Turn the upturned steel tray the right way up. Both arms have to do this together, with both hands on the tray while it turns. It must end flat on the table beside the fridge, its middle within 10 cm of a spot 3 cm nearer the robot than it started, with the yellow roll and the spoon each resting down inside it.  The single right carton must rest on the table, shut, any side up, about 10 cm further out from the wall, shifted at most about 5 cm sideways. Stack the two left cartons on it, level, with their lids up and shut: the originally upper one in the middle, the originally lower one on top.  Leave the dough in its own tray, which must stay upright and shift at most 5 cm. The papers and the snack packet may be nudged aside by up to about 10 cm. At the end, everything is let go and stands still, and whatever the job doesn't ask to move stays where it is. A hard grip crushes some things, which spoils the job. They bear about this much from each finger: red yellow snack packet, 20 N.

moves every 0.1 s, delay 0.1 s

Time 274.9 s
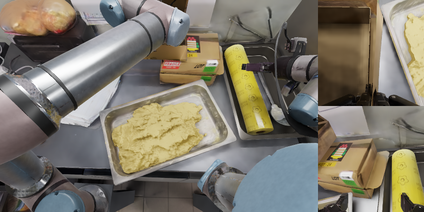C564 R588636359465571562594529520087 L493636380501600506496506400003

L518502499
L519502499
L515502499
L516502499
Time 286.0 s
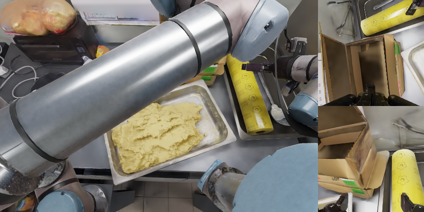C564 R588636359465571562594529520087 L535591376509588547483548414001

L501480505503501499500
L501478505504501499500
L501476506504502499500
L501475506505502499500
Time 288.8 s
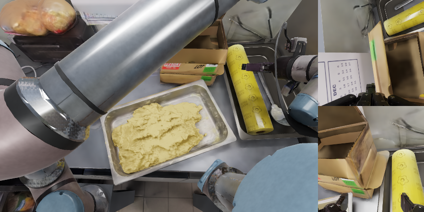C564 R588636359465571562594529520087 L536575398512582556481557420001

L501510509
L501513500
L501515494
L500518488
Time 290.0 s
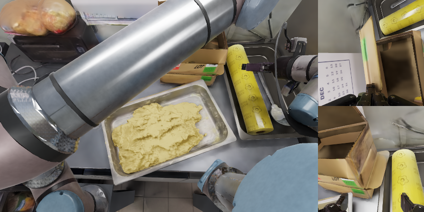C564 R588636359465571562594529520087 L536584394512582555481557420001

L500512485
L500512485
L500513484
L500514483
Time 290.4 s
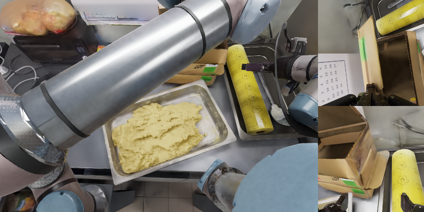C564 R588636359465571562594529520087 L535587390512582555481557420001

L499515481
L499516481
L499516481
L500513485
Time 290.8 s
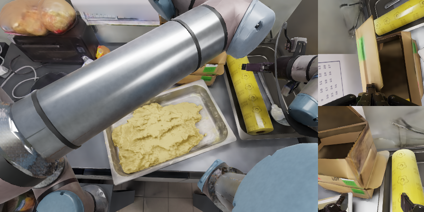C564 R588636359465571562594529520087 L535591386512582555481557420001

L500514485
L500515485
L500516484
L500518484
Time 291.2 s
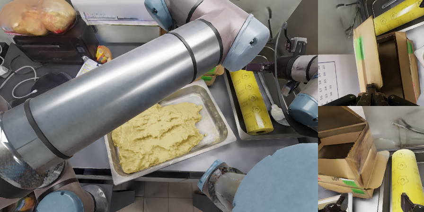C564 R588636359465571562594529520087 L535594382512582555481557420001

L500514487
L500515488
L500516488
L500518487
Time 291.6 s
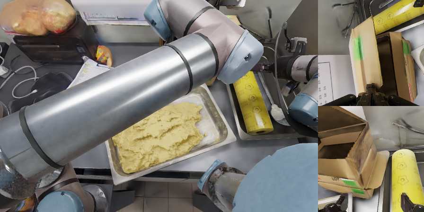C564 R588636359465571562594529520087 L535598379512582556481557420001

L500520487
L500521486
L500521486
L499521486
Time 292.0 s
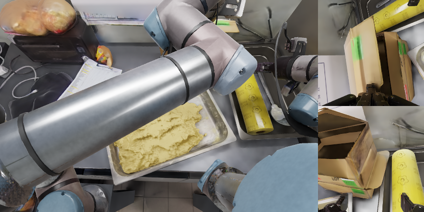C564 R588636359465571562594529520087 L535603376512582556481557420001

L499521486
L500517489
L500513492
L500510495
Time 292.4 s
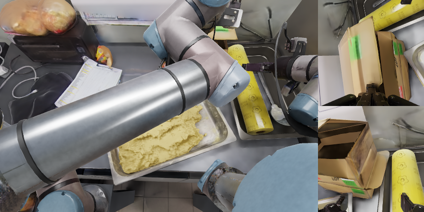C564 R588636359465571562594529520087 L534608374512582556481557420001

L501502502
L501496507
L501491512
L501488516
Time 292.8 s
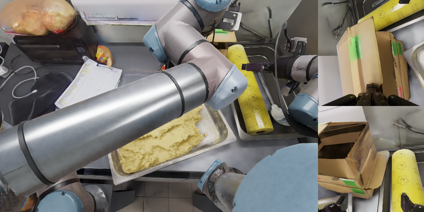C564 R588636359465571562594529520087 L534608373512582556481557420001

L501490513
L502494515
L502499516
L502505517
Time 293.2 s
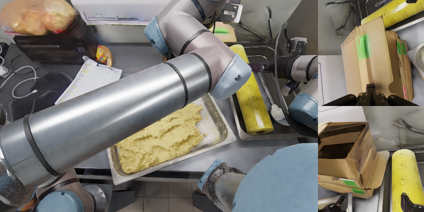C564 R588636359465571562594529520087 L535606377512582556481557420001

L502510518
L502514518
L502516518
L502513514
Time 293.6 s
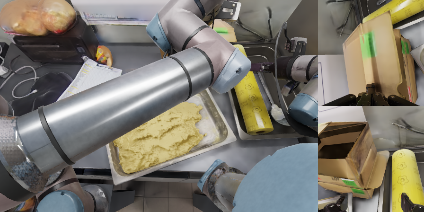C564 R588636359465571562594529520087 L535608381512582556481557420001

L501515512
L501517510
L501520506
L501523503
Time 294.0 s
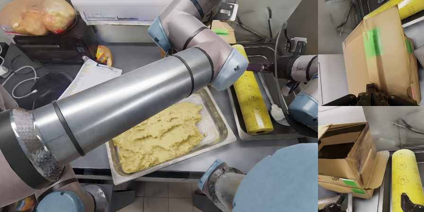C564 R588636359465571562594529520087 L535611385512582556481557420001

L500526500
L500526499
L500525498
L500524497
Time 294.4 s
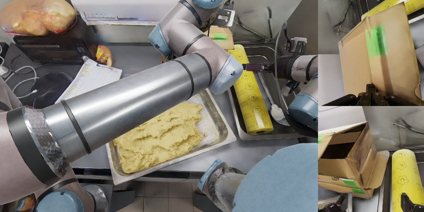C564 R588636359465571562594529520087 L535616385513582556481557420001

L500522497
L501520497
L501519497
L501517497
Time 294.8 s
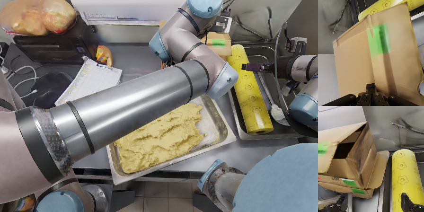C564 R588636359465571562594529520087 L535621385513582556481557420001

L501515497
L501514498
L501513498
L501512498
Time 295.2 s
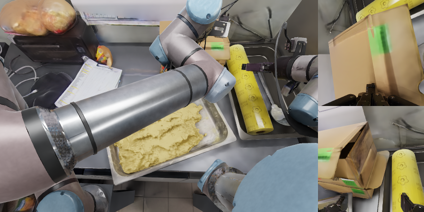C564 R588636359465571562594529520087 L535624384513582556481557420001

L501511498
L501509499
L501508499
L501507499
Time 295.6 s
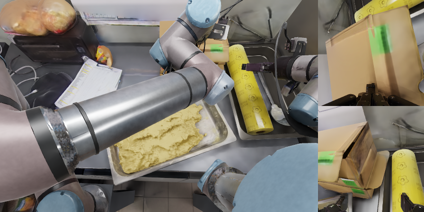C564 R588636359465571562594529520087 L535626384513582556481557420001

L501507499
L501507498
L501507498
L501507498
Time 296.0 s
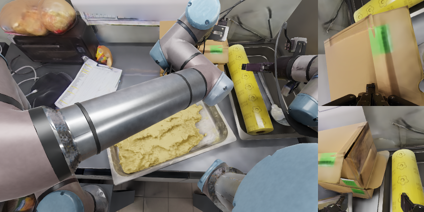C564 R588636359465571562594529520087 L535628384513582556481557420001

L501507499
L500507499
L500507499
L500506499
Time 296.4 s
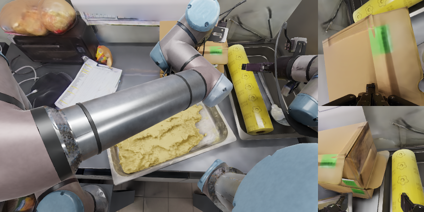C564 R588636359465571562594529520087 L535629384513582556481557420001

L500506499
L501506499
L501507499
L500508499
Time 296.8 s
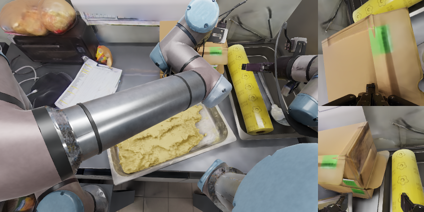C564 R588636359465571562594529520087 L535629384513582556481557420001

L500507498
L500506498
L501505498
L500505498
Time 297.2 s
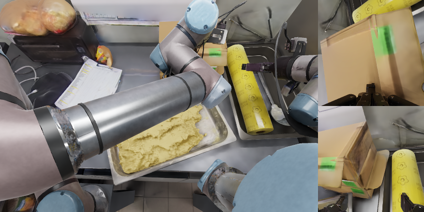C564 R588636359465571562594529520087 L535630384513582556481557420001

L500505498
L500505498
L500505498
L500505498
L500505498
L500504498
L500504498
L500504498
L500505498
L500505498
L500499497
L500493496
L500492496
L500487496
L501481496
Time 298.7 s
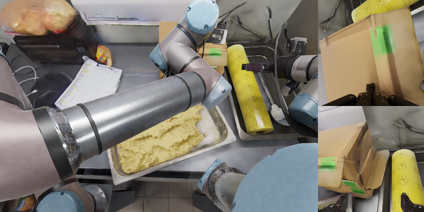C564 R588636359465571562594529520087 L535630384512582556481557420001

L501484496
L501483493501500499514
L500483490
L500486491
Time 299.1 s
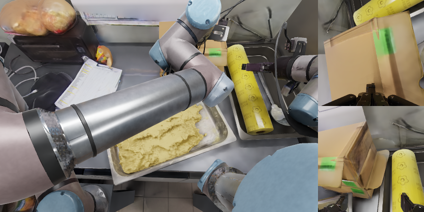C564 R588636359465571562594529520087 L535626383512582556481557420001

L498487488500500500509
L497489485
L497492487500500500495
L497492484500500500504
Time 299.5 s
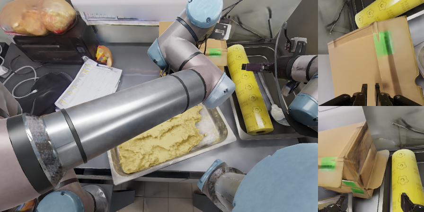C564 R588636359465571562594529520087 L534622380513582556481558420013

L496493482500500500505
L497495485500500500506
L497495484499500500512
L497495484499500500505
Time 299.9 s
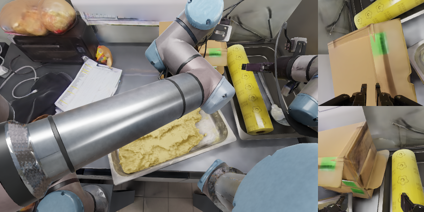C564 R588636359465571562594529520087 L534621377513582556481558421017

L497495484499500500505
L497495484500500500512
L497496485500500500508
L497496485500500500506
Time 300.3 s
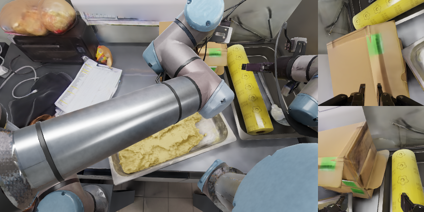C564 R588636359465571562594529520087 L533619373513582556481557420022

L497497487500500500506
L497497488500500500508
L498497489500500500506
L498497489500500500507
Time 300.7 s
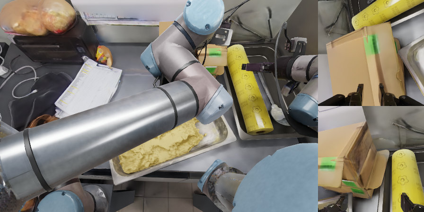C564 R588636359465571562594529520087 L532618370513582556481558421028

L498498490499500500507
L498498491
L498498492
L499499493
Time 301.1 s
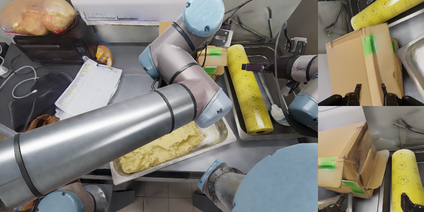C564 R588636359465571562594529520087 L531618368513582556481558420035

L499499493500500500506
L499499494500500500506
L499499494500500500506
L499499494500500500506
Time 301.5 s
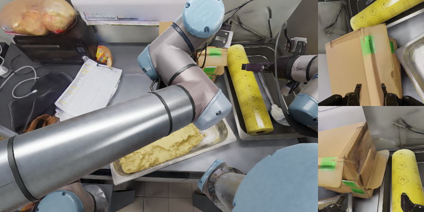C564 R588636359465571562594529520087 L531617367513582556481557420035

L499499494
L500499495
L500499495
L500499495
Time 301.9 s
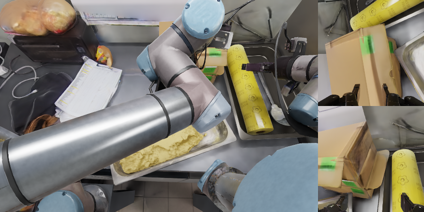C564 R588636359465571562594529520087 L531617366513582556481558420040

L499499495
L499499495
L499499495
L499500495
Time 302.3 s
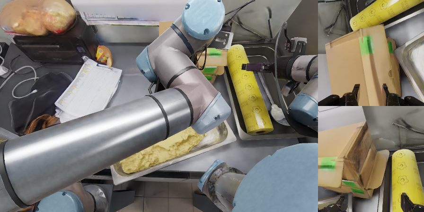C564 R588636359465571562594529520087 L531616365513582556481558420040

L499500495
L500500496
L500500497
L500500498
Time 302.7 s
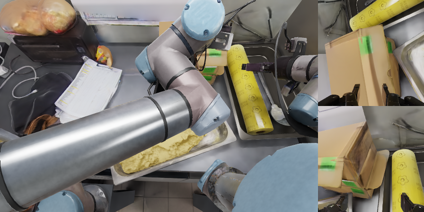C564 R588636359465571562594529520087 L531616364513582556481558420040

hold
hold
hold
hold
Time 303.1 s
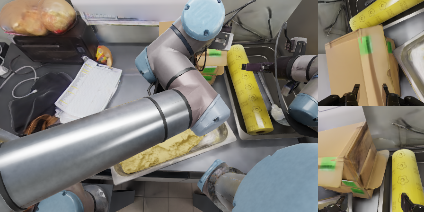C564 R588636359465571562594529520087 L531616364513582556481558420040

hold
hold
hold
hold
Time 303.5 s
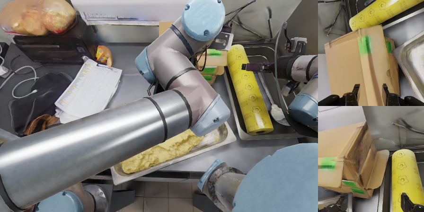C564 R588636359465571562594529520087 L531616364513582556481558420040

hold
hold
hold
hold
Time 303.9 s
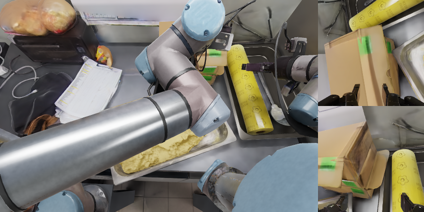C564 R588636359465571562594529520087 L531616364513582556481557420040

done
